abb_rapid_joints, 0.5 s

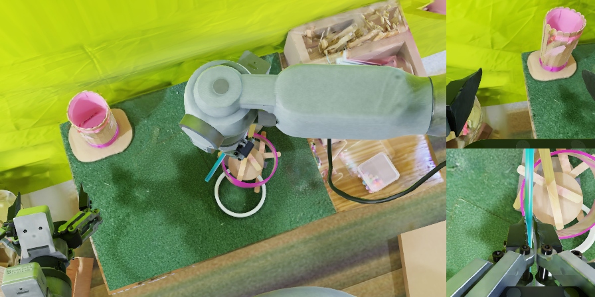R joints 11 58 -55 100 160 29 87, 424 -72 66, 3 -4 -100, -78 -63 0, 6. L joints 81 -40 -20 -138 -59 31 -39, 429 212 158, 83 -11 -55, -14 -99 -1, 92. Camera 171 21 1087, 24 -8 -97, -33 -95 0
T_ROB_R: MoveAbsJ [11.2,58.2,-55.3,99.6,160.0,28.6,87.2], vmax, fine, tool0;
T_ROB_R: g_MoveTo 5.6;
T_ROB_L: MoveAbsJ [81.4,-39.5,-20.1,-137.8,-58.7,31.3,-38.8], vmax, fine, tool0;
T_ROB_L: g_MoveTo 92.2;

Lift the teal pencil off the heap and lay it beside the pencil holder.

T_ROB_R: MoveAbsJ [13.8,69.1,-57.3,89.7,159.1,25.4,87.5], vmax, fine, tool0;
T_ROB_R: g_MoveTo 0.0;
